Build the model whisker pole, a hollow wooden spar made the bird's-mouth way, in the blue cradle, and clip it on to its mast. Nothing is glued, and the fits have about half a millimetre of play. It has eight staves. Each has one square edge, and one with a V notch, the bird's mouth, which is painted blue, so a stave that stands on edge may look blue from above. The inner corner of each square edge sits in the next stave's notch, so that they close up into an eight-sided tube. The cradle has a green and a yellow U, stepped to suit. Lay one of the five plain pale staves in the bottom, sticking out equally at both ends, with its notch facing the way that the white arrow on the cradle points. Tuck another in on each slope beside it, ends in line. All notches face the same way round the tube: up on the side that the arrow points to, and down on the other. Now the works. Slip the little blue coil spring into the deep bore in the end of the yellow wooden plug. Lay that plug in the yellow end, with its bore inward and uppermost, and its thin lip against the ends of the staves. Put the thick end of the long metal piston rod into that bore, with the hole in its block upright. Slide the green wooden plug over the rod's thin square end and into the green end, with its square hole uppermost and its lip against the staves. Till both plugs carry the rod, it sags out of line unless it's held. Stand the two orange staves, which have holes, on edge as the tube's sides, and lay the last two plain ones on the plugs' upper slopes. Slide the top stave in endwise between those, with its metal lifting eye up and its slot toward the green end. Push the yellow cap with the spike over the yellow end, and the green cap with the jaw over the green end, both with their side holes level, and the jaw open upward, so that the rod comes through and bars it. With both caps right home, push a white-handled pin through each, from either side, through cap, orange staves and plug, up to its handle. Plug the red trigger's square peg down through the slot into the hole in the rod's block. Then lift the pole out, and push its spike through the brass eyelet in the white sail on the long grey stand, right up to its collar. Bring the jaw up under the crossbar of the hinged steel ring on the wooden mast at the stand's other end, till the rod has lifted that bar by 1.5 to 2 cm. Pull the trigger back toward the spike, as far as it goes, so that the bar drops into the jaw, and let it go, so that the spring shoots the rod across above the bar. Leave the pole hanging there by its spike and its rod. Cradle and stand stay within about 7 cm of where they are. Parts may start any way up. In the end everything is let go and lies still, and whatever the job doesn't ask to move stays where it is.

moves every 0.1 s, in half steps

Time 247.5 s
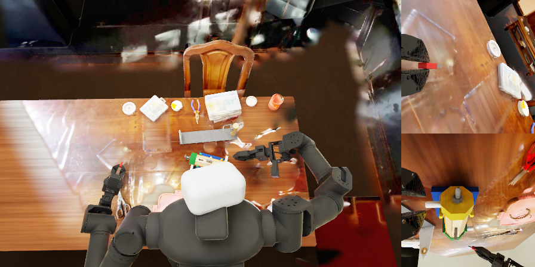C570 R537812328413549496451414513021e615733276 L390814316500559580588539472009e405733191

L597462506486544550492e459458501
L597466506485546549492e452462515
L598464508486548546492
L600464507486550546492
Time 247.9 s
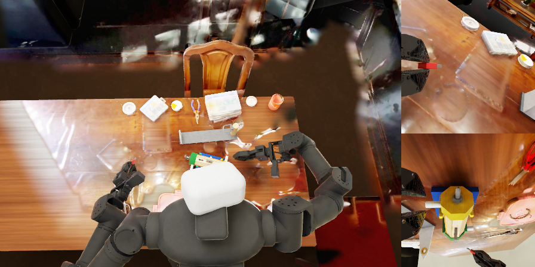C570 R537812328413549496451414513021e615733276 L406807318500568573554561443009e393725196

L602468507485552544492
L601470505486552542492
L596472505487550539492
L591476503487548534492e440486639
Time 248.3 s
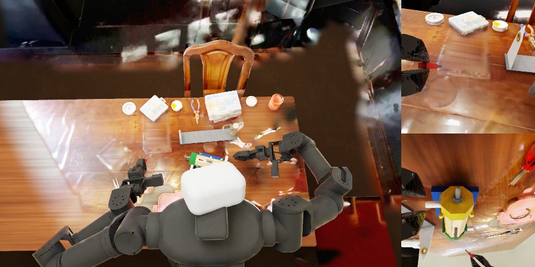C570 R537812328413549496451414513021e615733276 L423801319501576565511565425009e378721218

L584480501487548530492e468500622
L579484499487546530492
L576482503488546532492
L582486502488552532492
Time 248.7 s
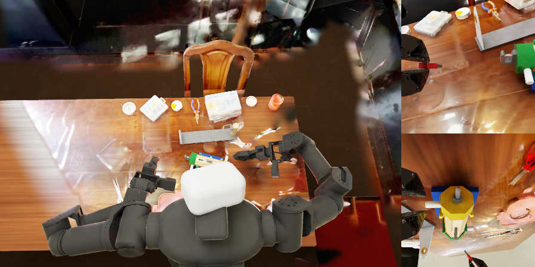C570 R537812328413549496451414513021e615733276 L439797319504582557469555423009e375725235

L585482508488554532492
L582478511488556532492
L586476516492558530492
L585474518492560530492
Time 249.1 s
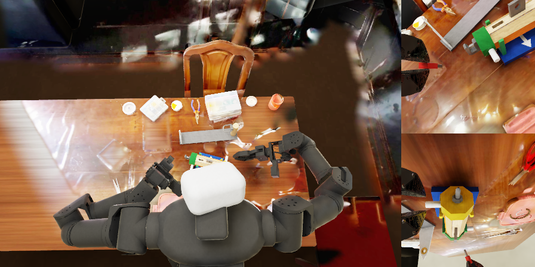C570 R537812328413549496451414513021e615733276 L456794319505589546428535440009e381735245

L587476518491560528492
L586478520494562525492
L590484519491562524492
L587494518490562522492
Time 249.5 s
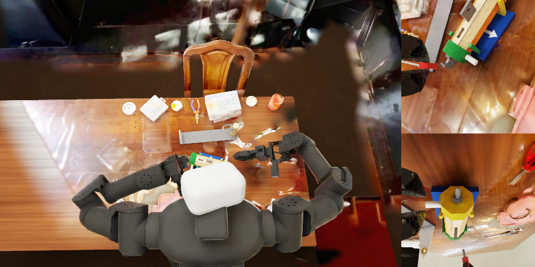C570 R537812328413549496451414513021e615733276 L473792321506593535404515477009e391744264

L592502518491564519492
L579512515493560519492
L575516514492556517492
L552514509494540511492e544476577
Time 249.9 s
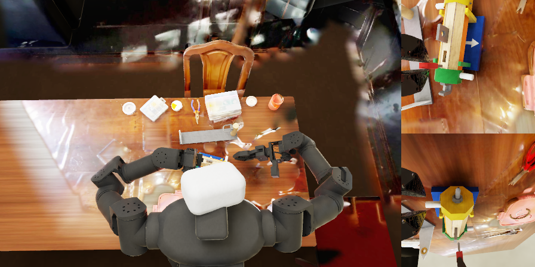C570 R537812328413549496451414513021e615733276 L488794323507596526402503517009e404745282

L537508509497526508492e526470558
L515506504498512505492
L507502501
hold
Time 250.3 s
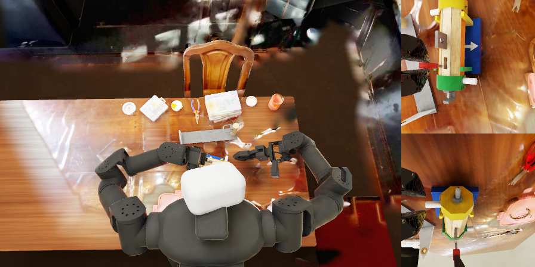C570 R537812328413549496451414513021e615733276 L491795324507597525403500525009e407742288

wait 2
L502504499
L501510502
L499514503
L500516500503500501492e493484510
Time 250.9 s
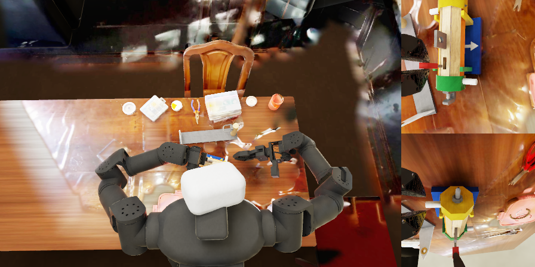C570 R537812328413549496451414513021e615733276 L492797324507597525403501525009e407742288

L500516500e491480513
L497512499
L498510501
L498510501
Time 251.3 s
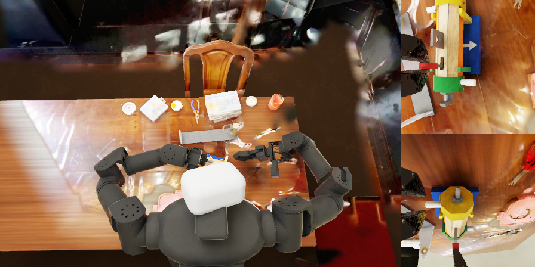C570 R537812328413549496451414513021e615733276 L492799324507596526403500525009e406739289

L498508501
L499504498e496492506
Le496490506
hold
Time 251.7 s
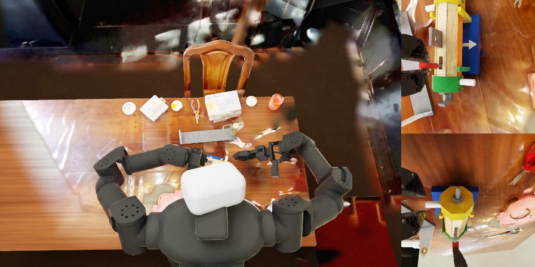C570 R537812328413549496451414513021e615733276 L492800324507596526403500525009e406739290

hold
hold
L500502500
L500506500499500503492
L500510500
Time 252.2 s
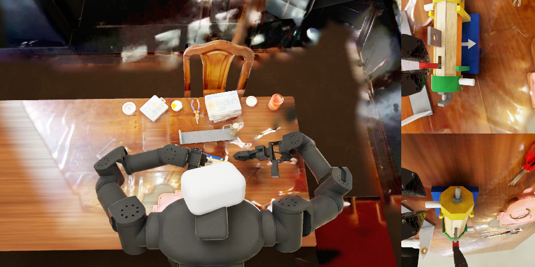C570 R537812328413549496451414513021e615733276 L491801324506597526403499525009e406738290

L503514501
L501514502e497490508
L500516500e497488508
L498514501
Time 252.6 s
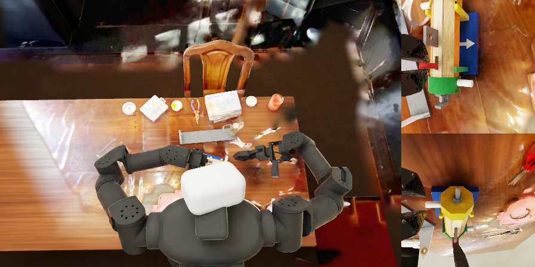C570 R537812328413549496451414513021e615733276 L492803324506597525403499525009e406737291

L498512501
L498506501
hold
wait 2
L500502500500498500514
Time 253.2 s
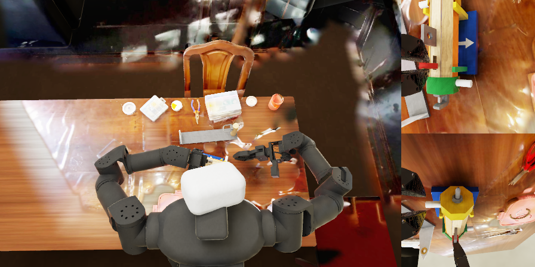C570 R537812328413549496451414513021e615733276 L492805324506597525403499525010e406738291

L500502500500498500509
L500500500500500500507
hold
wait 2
L499494498
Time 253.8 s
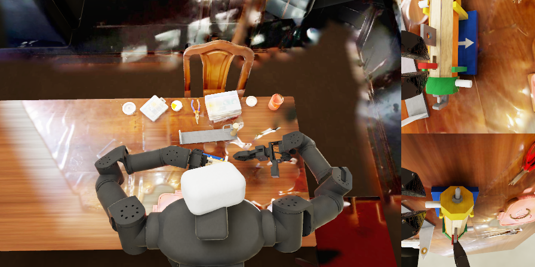C570 R537812328413549496451414513021e615733276 L492805324505597525403499524016e406738291

L499488498
L499468494
L500454491
L500450491
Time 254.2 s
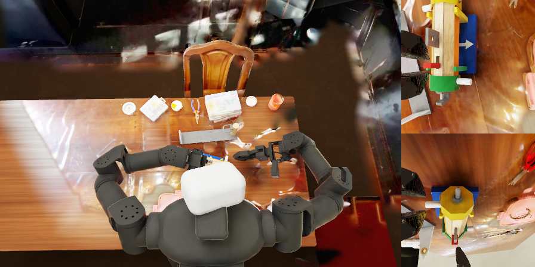C570 R537812328413549496451414513021e615733276 L491799322505597525403499524016e405736292

L500452491e489472514
L500470496e492476512
L498488501
hold
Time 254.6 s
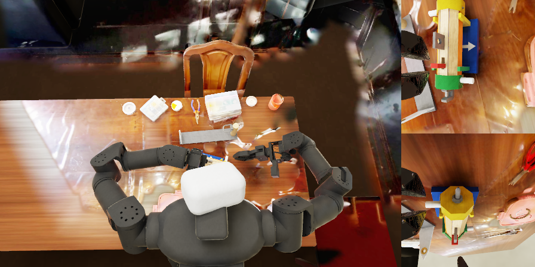C570 R537812328413549496451414513021e615733276 L491794321506597525403499524016e404733293

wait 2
R515498500 L517498508505504496510
R531498501 L534494517508510490510
R554500504 L569486530517524479508
R568500504 L594478543525534473500
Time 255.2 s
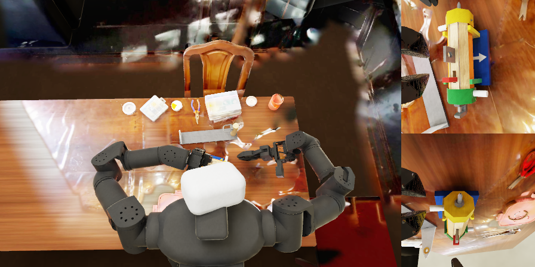C570 R544811328412548496452413512021e616732276 L501792326520592533407507536024e405733295

R561502503 L609470541526544471500
R547504503 L614466534526552471500
R522502501 L600470518527560477500
R509502500 L587476502525564482500
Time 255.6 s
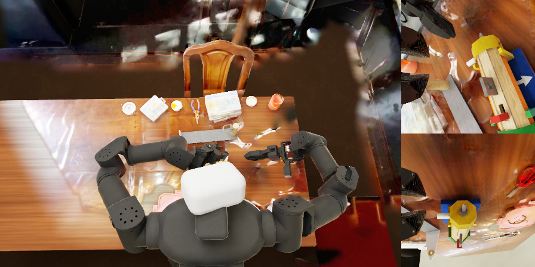C570 R551812328413549496451413513021e617730277 L523786331551579534432513572025e409730299

L557490485518566492500
L535500475514568498500
L499514474510568508500
L473524470508568518500e504458523
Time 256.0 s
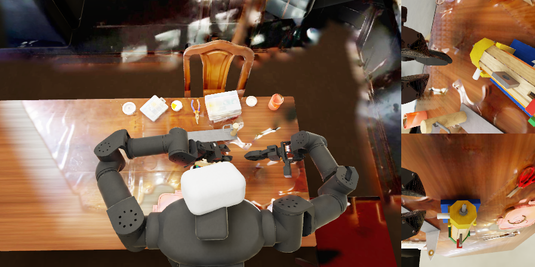C570 R551812328413549496451414513021e617730277 L528787325563577511476506597025e410722304

L435530479503564527500e501446522
L413532482500560533500
L391528501499548538500
L383524505499540538500
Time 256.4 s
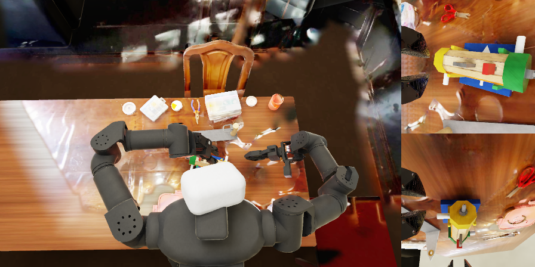C570 R551812328413549496451414513021e617730277 L511793321544589488516506599025e410710308

Re502490505 L408516511500526529500
Re503490507 L438508508498516521500
L472504506500508509500
L493500503
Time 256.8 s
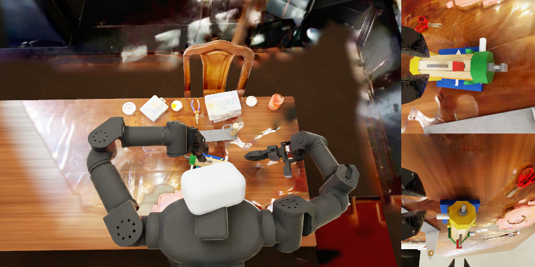C570 R552812328413549496451414513021e617729277 L500794323532593484525508596025e410703309

hold
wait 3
L504514498
L509528496
L514542492
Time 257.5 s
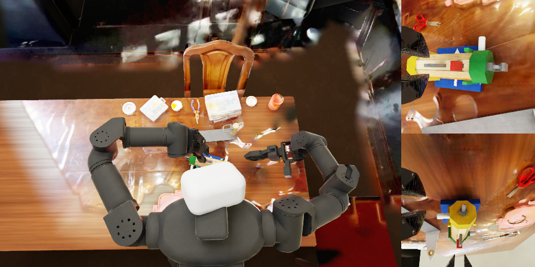C570 R551812328413549496451414513021e617729277 L501796323532593484525508596025e410704309

L516546491
L513544490
L513538490
L510528493
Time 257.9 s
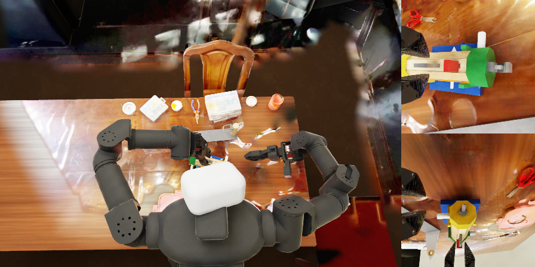C570 R551812328413549496451414513021e617729277 L503805321532593484525508596025e413709310

L509520496
L504510498
L504504498
hold
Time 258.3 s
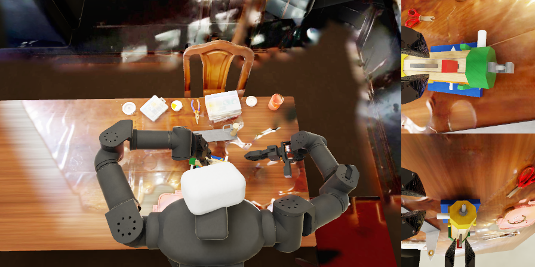C570 R551812328413549496451414513021e617729277 L504807321532593484525508596025e414710310

hold
hold
L502502499500500500475
L500502500500500500475
L500500500500500500483
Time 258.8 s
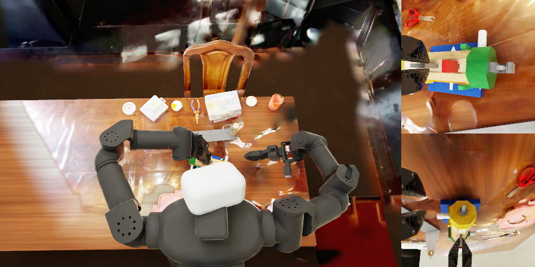C570 R551812328413549496451414513021e617729277 L504807321532593484525508596007e414710310

L500500500500500500494
L500500500500500500494
L500500500500500500494
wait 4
L500498500
L500496500
L500488500
L500480500
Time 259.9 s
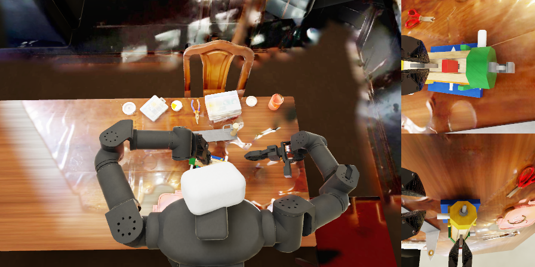C570 R551812328413549496451414513021e617729277 L504806320531594484525508596007e414710310

L501470502
L504462500
L504454500
L503450501500500500494
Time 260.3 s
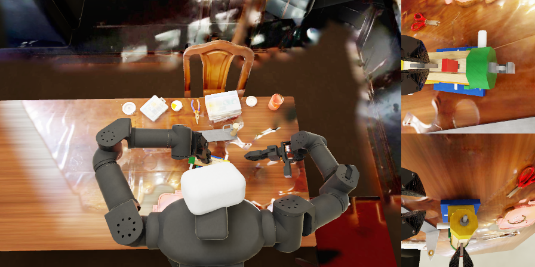C570 R551812328413549496451414513021e617729277 L503800320531594483525509596007e413707310

L487446501501490502494
L474442505502480504494
L449444508502464505494
L432446509503452507494
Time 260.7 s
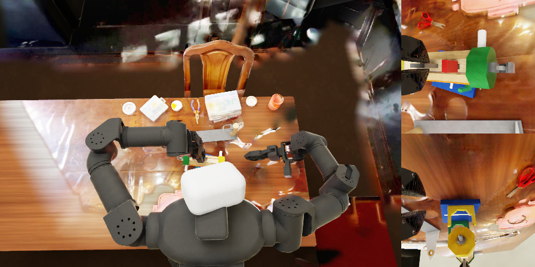C570 R551812328413549496451414513021e617729277 L495790320529595489504510599007e407704307

L420456508501444506494
L420462508502444505494
L415474510503440503494e429480449
L409480513503438503494e418464436
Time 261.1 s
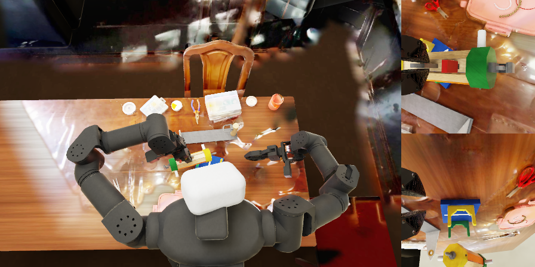C570 R551812328413549496451414513021e617729277 L478784320527596502463508593007e394705297

L394494513504434505494
L395504506505434502494
L394516500504434498494
L397526496503434497494
